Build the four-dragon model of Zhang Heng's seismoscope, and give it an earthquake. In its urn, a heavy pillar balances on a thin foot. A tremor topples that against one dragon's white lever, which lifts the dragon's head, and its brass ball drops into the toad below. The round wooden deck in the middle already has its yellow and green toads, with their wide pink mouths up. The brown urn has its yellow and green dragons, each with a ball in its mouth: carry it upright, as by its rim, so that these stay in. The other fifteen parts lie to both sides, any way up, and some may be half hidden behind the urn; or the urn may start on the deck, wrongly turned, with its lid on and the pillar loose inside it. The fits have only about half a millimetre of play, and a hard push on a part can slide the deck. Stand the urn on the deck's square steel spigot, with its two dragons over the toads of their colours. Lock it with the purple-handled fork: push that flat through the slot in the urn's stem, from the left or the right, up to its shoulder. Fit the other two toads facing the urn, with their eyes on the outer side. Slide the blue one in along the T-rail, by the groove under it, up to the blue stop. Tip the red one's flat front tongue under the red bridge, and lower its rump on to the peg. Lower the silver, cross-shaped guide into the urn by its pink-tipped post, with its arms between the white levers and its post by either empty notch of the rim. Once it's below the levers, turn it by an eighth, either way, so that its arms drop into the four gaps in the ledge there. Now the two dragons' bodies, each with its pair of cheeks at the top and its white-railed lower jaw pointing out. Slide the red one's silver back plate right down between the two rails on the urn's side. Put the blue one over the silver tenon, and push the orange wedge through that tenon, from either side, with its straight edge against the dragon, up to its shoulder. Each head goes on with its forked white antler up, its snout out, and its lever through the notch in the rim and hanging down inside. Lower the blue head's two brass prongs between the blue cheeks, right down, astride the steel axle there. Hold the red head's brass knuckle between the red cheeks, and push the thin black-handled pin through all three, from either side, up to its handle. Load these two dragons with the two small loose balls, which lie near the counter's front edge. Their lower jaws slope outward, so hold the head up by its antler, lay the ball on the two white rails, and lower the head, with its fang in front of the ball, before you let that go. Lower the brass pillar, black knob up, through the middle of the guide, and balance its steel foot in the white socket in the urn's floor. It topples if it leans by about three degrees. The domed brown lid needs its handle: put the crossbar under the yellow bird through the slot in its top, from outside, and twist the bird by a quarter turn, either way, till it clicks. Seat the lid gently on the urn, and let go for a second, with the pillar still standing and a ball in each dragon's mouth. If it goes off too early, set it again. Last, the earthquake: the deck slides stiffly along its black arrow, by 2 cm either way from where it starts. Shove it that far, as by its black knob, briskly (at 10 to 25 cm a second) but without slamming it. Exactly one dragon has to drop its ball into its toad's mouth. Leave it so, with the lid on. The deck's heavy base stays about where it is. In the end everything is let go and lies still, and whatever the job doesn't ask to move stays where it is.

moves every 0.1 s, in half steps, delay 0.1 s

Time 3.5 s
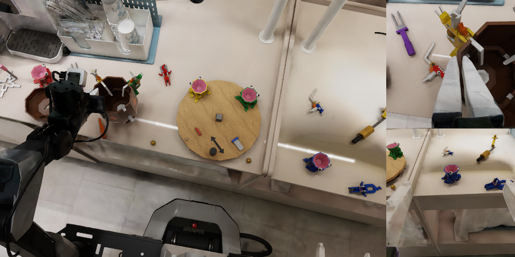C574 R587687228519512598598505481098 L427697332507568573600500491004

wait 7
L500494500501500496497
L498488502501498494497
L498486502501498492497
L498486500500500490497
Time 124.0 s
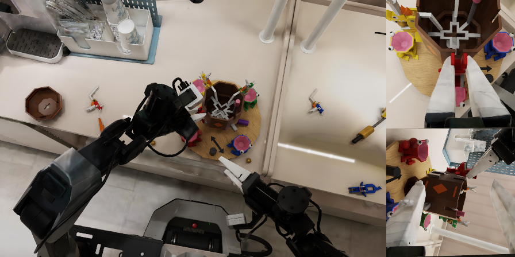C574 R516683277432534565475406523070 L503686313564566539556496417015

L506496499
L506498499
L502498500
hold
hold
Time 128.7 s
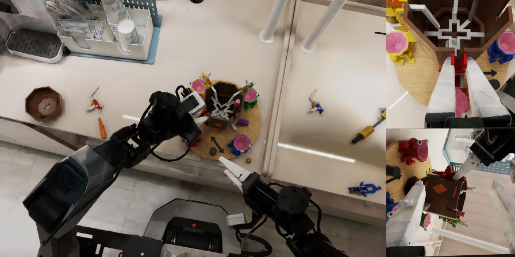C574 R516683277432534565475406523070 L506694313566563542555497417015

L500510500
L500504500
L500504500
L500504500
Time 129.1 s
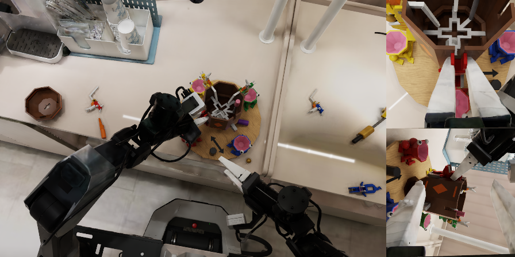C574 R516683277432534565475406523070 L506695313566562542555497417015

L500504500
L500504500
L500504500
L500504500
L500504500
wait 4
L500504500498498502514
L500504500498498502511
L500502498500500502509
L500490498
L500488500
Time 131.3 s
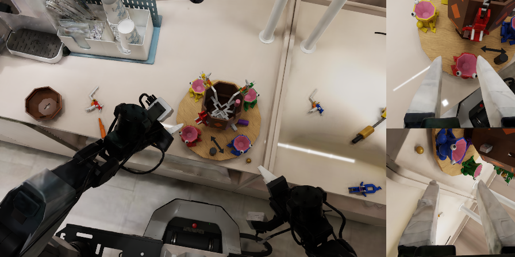C574 R551699273480572566458432561038 L479686307554564555573498431039

R658552485465548455500 L337472477502454502500
R660554483463550454500 L340478472502452502500
R657556481461550454500 L345478474502452500500
R655554480460550457500 L376484478502464500500
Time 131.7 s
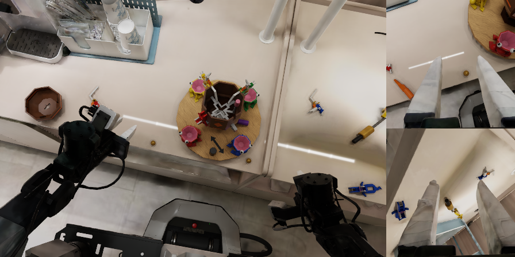C574 R580709270525585547464463586038 L448681302534563570590499457039

R656554477460550457500 L405488483502472502500
R651550479464548458500 L449494489502484502500
R640548478467544461500 L479500496
R605544483477530476500 L496502499
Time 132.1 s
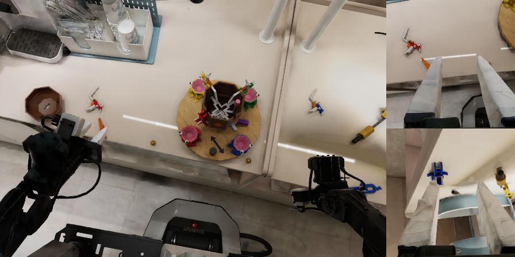C574 R608719266560579514485494599038 L437680300525562574595500468039

R575544486486518488500 L496502501
R541524490493510495500
R521508492498508498500
R511502492
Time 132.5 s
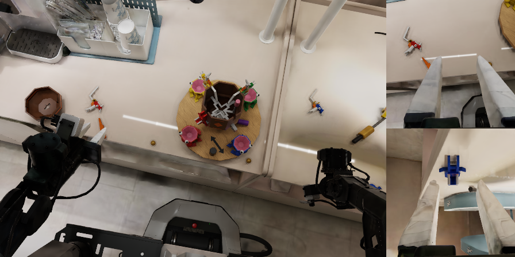C574 R616724266564576505491501600038 L437680300525562574595500469039

R511500494
R511500494
R511500494
R507500495
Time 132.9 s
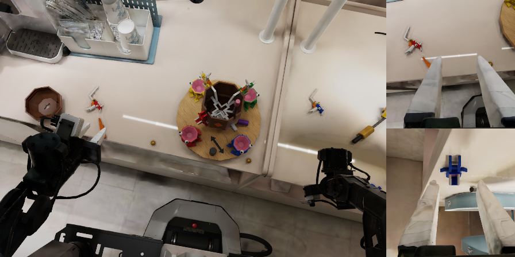C574 R617724265564576504492501600038 L436680300525562574595500469039

R504500497
hold
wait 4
R514518501502498502500
R527534503
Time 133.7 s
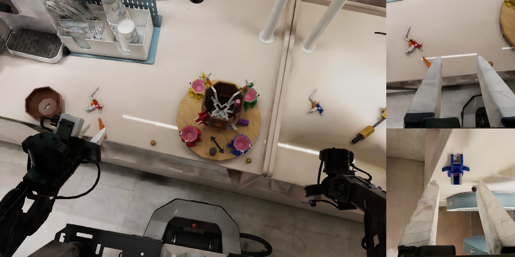C574 R618724266564576506492499600038 L436680300525562574595500469039

R530540495
R521534492
R518528497
R518526497
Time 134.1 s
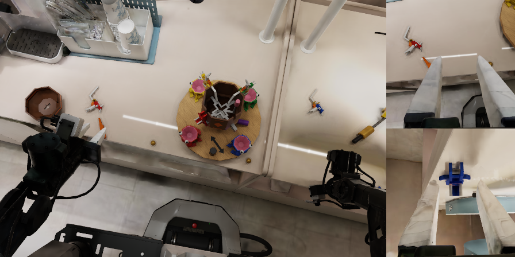C574 R623730266564576506492499600038 L436680300525562574595500469039

R509518496
R501510496
R498504498
R498504498
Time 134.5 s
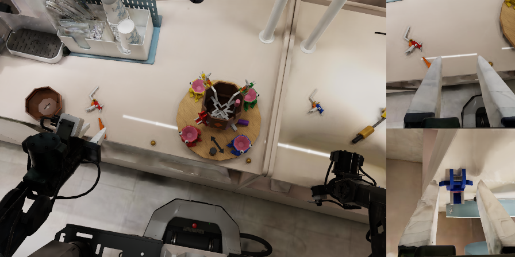C574 R625732266564576505493499600038 L436680300525562574595500469039

R498504498
R498504498
R498502498
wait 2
R500500500500498502462
R500500500500500502462
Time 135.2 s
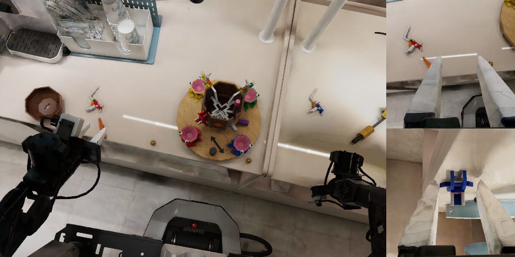C574 R624733266564577506492500600025 L436680300525562574595500469039

R502500500502502500476
R502498500502500500486
R502498500500500500486
R502500498500500500486
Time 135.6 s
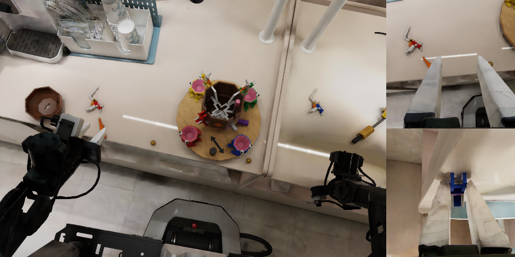C574 R624733266564577506492499600015 L436680300525562574595500469039

hold
hold
hold
hold
R500484500 L542510494492494479530
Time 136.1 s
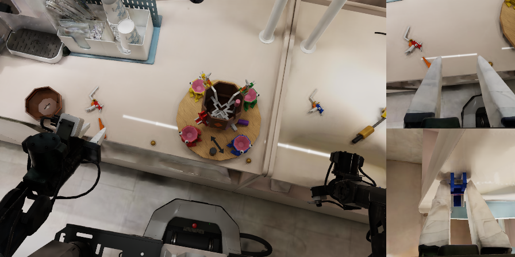C574 R624733266564577506492499600015 L436680300525562574595500469039

R500468500 L582520491486486458530
R494460509504500501490 L623528486481484442518
R488458521511502504490 L643536482478482435500
R446454536522510522490 L653536478477484431500
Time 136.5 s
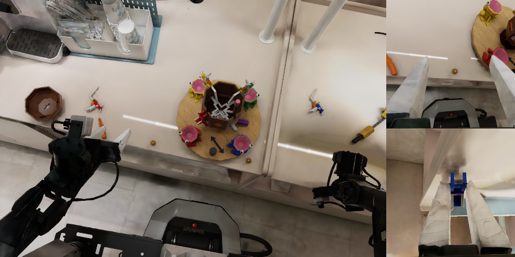C574 R624728265562578505493499600015 L456683298537558573590459487069

R405448550532518539490 L652538476476484433500
R380436569539520548490 L650538475476482433500
R369434575540520550490 L650538475476482433500
R369432573538520550490 L646538473476484435500
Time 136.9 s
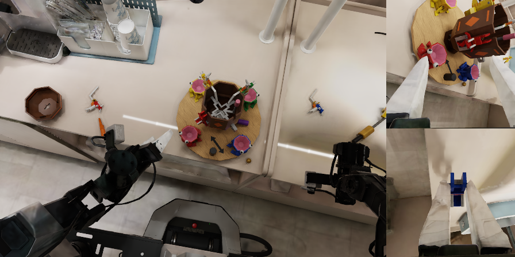C574 R605719273536592514518478596015 L484689295552546572558419510069

R367432571538520552490 L640536474478484437500
R366432569536520552490 L612528479485488452500
R366432567536520552490 L586524482490492465500
R366432565534520553490 L545512490494496481500
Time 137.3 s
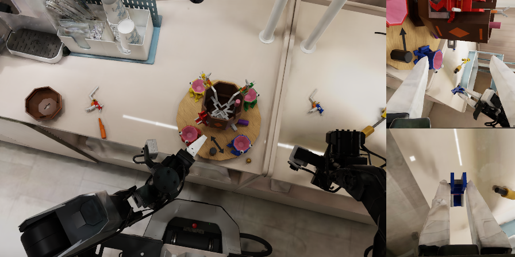C574 R581708285505595532547469583015 L505695292558536573524407526069

R363432564532520553490 L521502494499500492500
R361434560530520553490 L504500499
R356436555528518554490 L502496500
R351450542524518555490 L504496499
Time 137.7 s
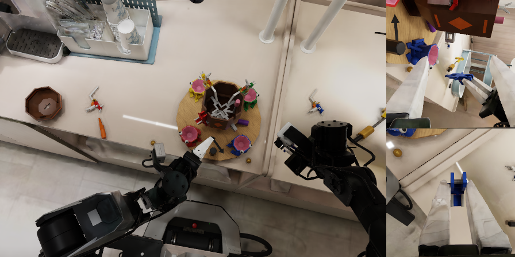C574 R558696297479583552573478565015 L508696291559535573522406527069

R349466532520516553490 L504496499
R372484511511508541490 L502496500
R394492501508504531490
R433514500503500516490
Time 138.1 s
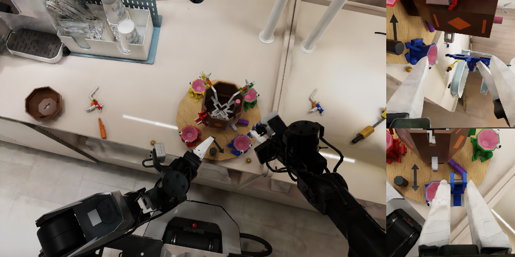C574 R536690302463568563585497553015 L508696291559534573521406527069

R458528504501496504490
R476524500
R479510496
R479498494
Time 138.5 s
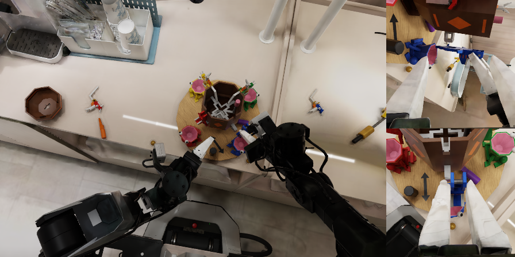C574 R533695303462568563585498553015 L508696291559534573521406527069

R479494496
R479494496
R485496497
R492498499
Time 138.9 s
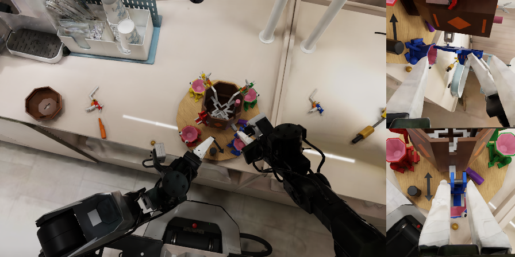C574 R531695303461568562584498554015 L508696291559534573521406527069

R496498499
hold
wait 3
R498496502505498503490
R498492502511498504490
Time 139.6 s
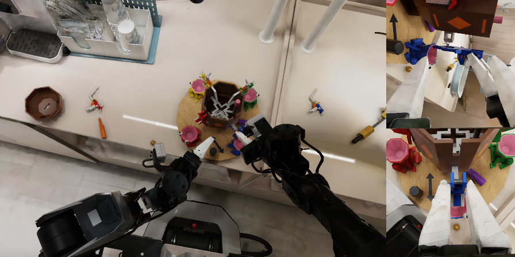C574 R531694303461566563584498554015 L508696291559534573521406527069

R502496500507500503490
R504500497
hold
hold
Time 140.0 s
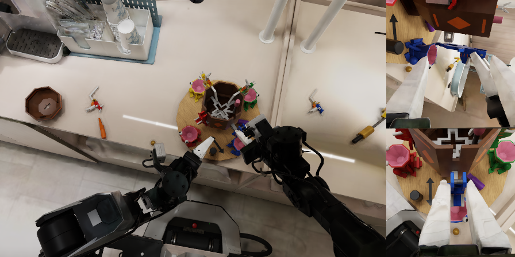C574 R530693303460564565584498554015 L508696291559534573521406527069

R500506500
R500510502
R503514504
R505518505
R507516503
